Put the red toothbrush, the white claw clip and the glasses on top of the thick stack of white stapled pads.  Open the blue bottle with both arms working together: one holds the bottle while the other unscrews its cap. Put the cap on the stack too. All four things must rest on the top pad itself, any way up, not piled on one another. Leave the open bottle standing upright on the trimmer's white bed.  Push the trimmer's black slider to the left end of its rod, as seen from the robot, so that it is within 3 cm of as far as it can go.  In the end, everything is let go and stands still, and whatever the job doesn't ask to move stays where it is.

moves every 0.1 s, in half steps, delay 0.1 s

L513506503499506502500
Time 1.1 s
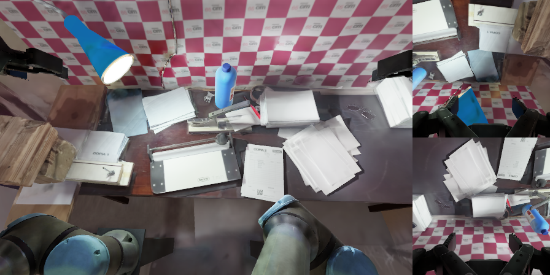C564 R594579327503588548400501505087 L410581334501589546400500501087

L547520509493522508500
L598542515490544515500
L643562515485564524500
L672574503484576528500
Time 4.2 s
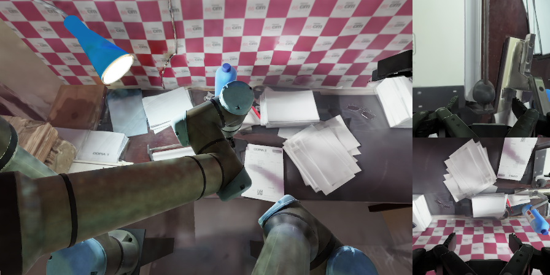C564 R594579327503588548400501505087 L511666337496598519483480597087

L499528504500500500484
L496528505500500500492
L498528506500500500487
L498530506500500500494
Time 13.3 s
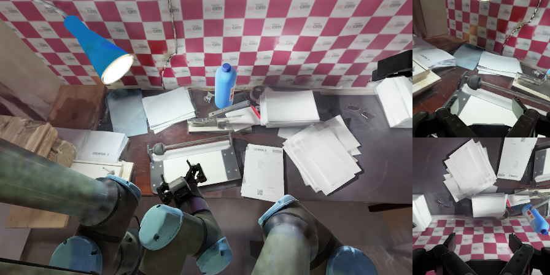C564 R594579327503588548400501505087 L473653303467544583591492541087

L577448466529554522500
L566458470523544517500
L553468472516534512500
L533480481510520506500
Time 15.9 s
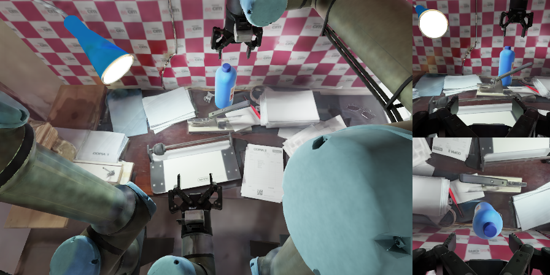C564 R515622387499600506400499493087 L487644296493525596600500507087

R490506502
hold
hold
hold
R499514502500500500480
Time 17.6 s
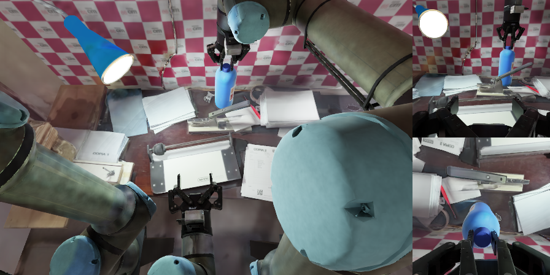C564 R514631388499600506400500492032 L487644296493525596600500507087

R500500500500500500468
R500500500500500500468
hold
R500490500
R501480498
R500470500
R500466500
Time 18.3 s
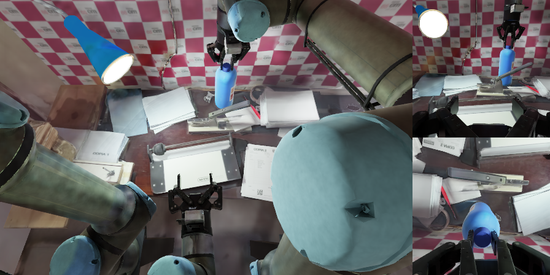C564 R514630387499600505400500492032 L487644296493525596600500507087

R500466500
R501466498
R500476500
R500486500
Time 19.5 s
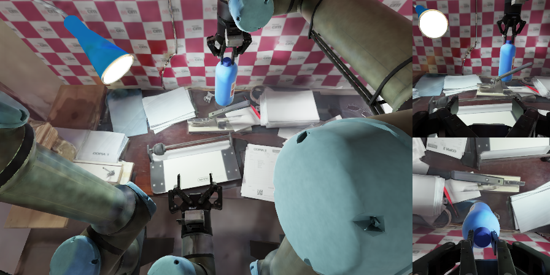C564 R514624387499600506400500492032 L487644296493525596600500507087

hold
hold
R473466479500502500490
R419386428500508500490
R378316371500512500490
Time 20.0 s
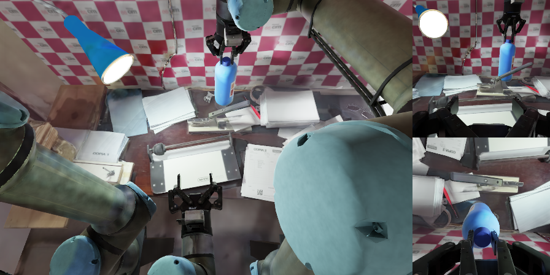C564 R509618383499600506400500494032 L487644296493525596600500507087

R393326370500510500490
R446408425
R487476478
hold
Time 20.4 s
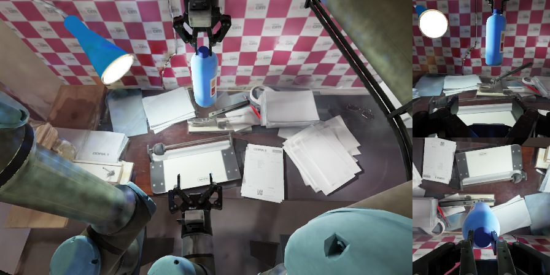C564 R495596367500600506400500498032 L487644296493525596600500507087

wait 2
R496504489500502500490
R484514454500508500490
R466530405500516500490
R457546357500524500490
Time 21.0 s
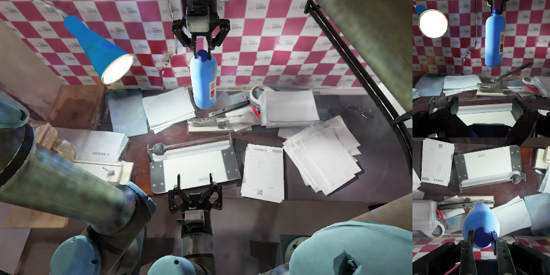C564 R493598360500600506400500503032 L487644296493525596600500507087

R459560327500528500490
R469570312500532500490
R481576314500530500490
R493574330500528500490
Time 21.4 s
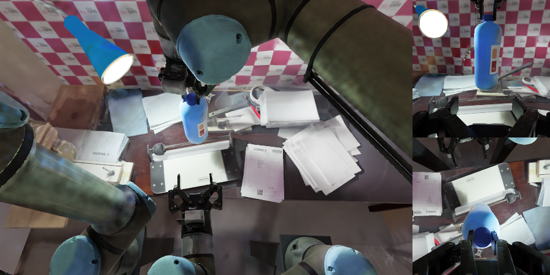C564 R487610327501600506402500522032 L487644296493525596600500507087

R501562364500522500490
R505542412500514500490
R503520460500506500490
R501506490
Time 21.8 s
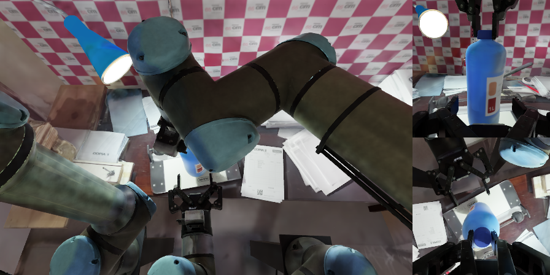C564 R487619308501600506405500532032 L487644296493525596600500507087

hold
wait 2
R500506500 L501506508
R500514500 L500512518
R500520500 L499516526
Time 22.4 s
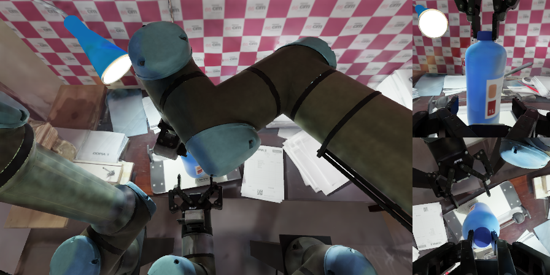C564 R487619308501600506405499532032 L488645297493525596600500507087

R500520500 L499516526
R500520500 L499516526
R500520500 L499516528
R500520500 L498512530
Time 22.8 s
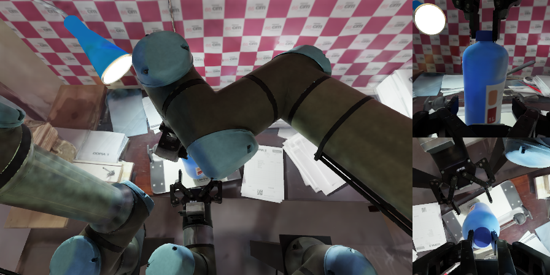C564 R487623308501600506405499532032 L488648302493525596600500507087

R500518500 L498510530
R500514500 L496508529
R500508500 L496510529
L496508529
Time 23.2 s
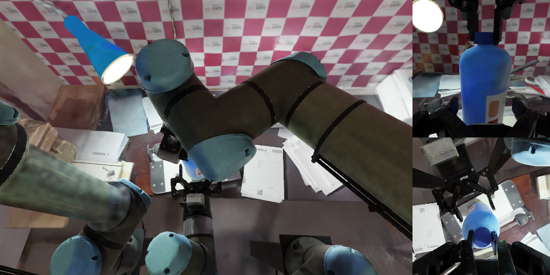C564 R487625308501600506405499532032 L487650307493525596600500507087

L498508530
L499504520
L497504519
L498504517
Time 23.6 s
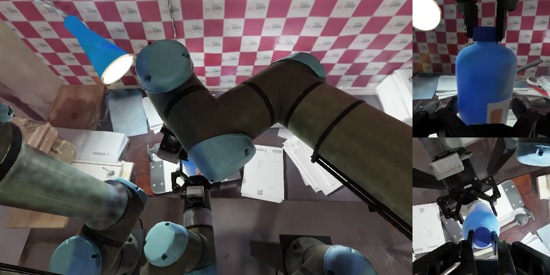C564 R487625308501600506405499532032 L487651311493525596600500507087

L497506519
L499504510
L499502504
L499500502500502500460
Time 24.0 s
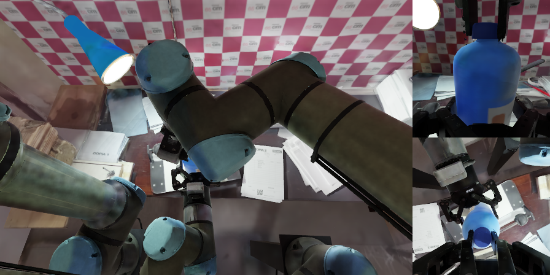C564 R487625308501600506405500532032 L487651313493525596600500507087

L499500502500502500460
L499500502500502500460
L500500500500500500460
L500500500500500500460
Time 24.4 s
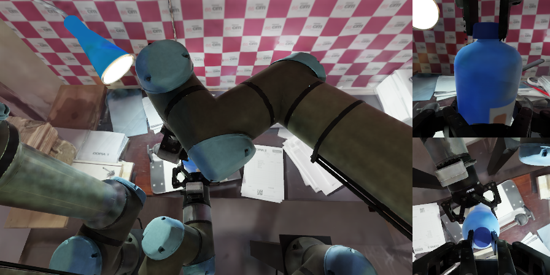C564 R487625308502600506405500532032 L487652313494525596600500507077

L500500500500500500460
R500498500500484500490
R500498500500466500490
R500498500500454500490
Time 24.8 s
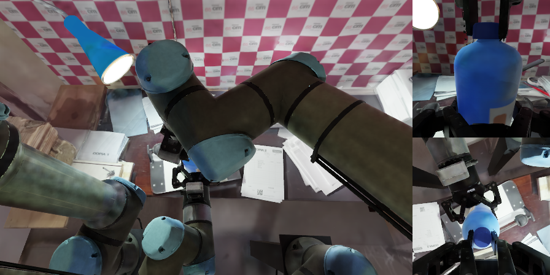C564 R487625308501600506403500523032 L487652313493525596600500507077

R500498500500454500490
R500498500500454500490
R500498500500454500490
R500498500502454501490
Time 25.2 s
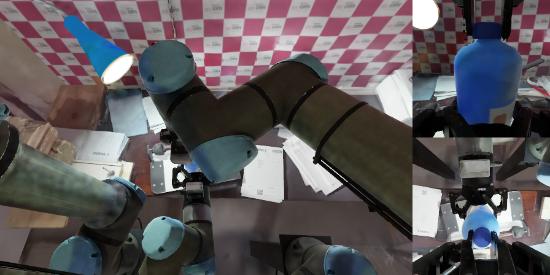C564 R487625308500600506400500493032 L487652313493525596600500507077

R500496500502454501490
R500496500502454501490
R500498500500454500490
R499498502500454500490
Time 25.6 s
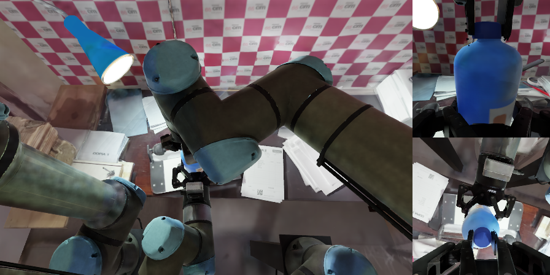C564 R487625308498600506406500465032 L487651313494525597600500507077

R499496502500452500490
R500496500500454500490
R500496500500454500490
R500496500502454501490
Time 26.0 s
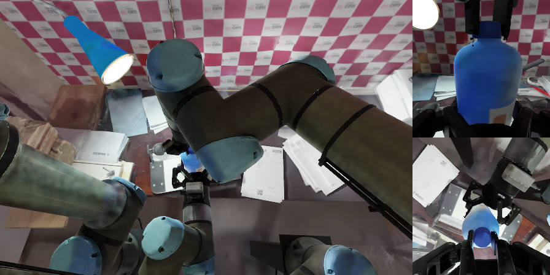C564 R487625308497600504421500439032 L487652313494525597600500507077

R500496500502454501490
R499496502502454501490
R499498502500454500490
R500498503500454500490
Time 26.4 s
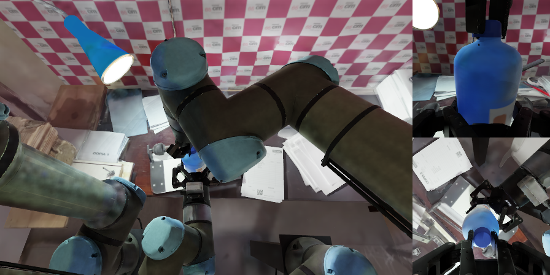C564 R487625308495600504442500418032 L487652313493525596600500507077

R500496503500454500490
R500496503500454500490
R500498500500454500490
R502494501500470500490
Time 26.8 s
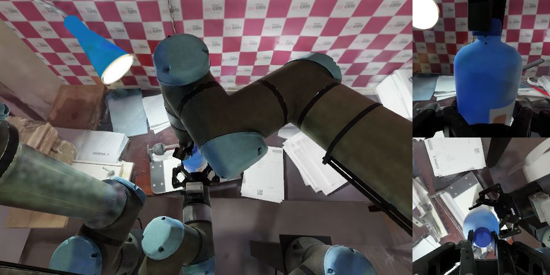C564 R487624308494600502469500405032 L487652313493525596600500507077

R500488500500488500490
R502484501
R500484503
R500486503
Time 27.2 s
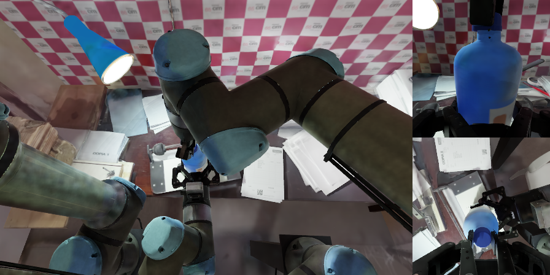C564 R487623308494600501474500404032 L487652313494525597600500507077

R500486503
R500486500
R500486500
R500488503
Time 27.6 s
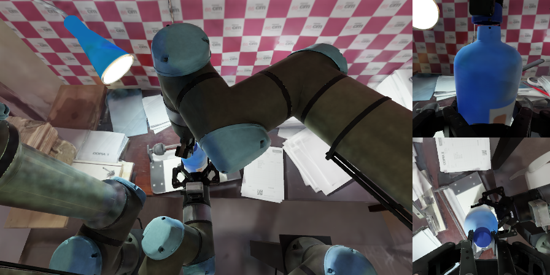C564 R487621308494600501474500404032 L487652313494525597600500507077

R500490503
R500492503
R502492501
R502490501
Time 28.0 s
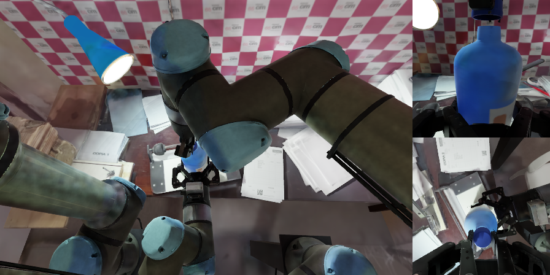C564 R487620308494600501474500404032 L487652313494525596600500507077

R502490501
R500492503
R500492503
R500492503
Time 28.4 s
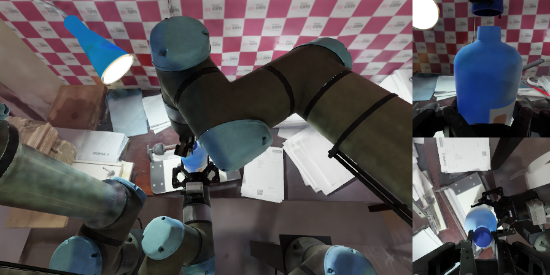C564 R487619308494600501474500404032 L487652313494525596600500507077

R502492501
R502490501
R502490501
R500490503
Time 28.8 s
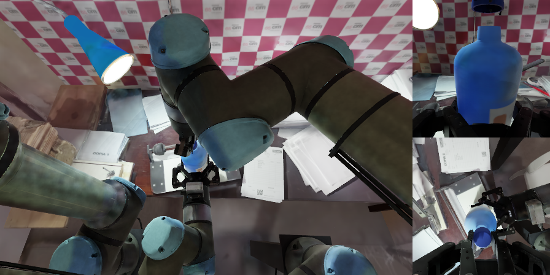C564 R487618308494600501474500404032 L487652313494525596600500507077

R500494503
R500496503
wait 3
R529498506502506501490
R593504514502522501490
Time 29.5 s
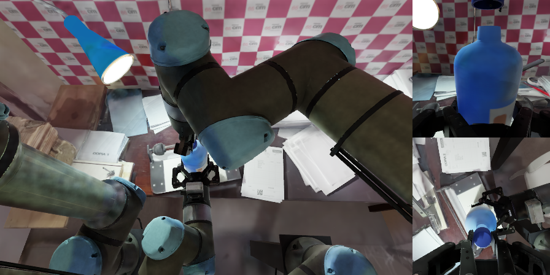C564 R488617308494600502473500404032 L487652313494525596600500507077

R647514513502536501490
R635518506500534500490
R571512498500518500490
R520504499
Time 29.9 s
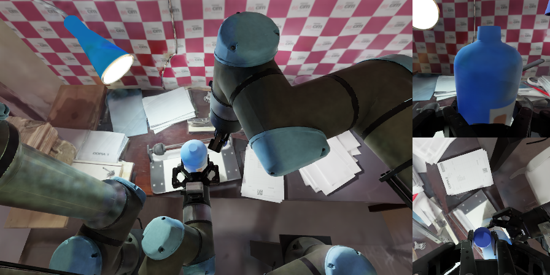C564 R509619310494600504456501410032 L487652313494525596600500507077

hold
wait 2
R508510518500508500490
R535534573500526500490
R579570642503554500490
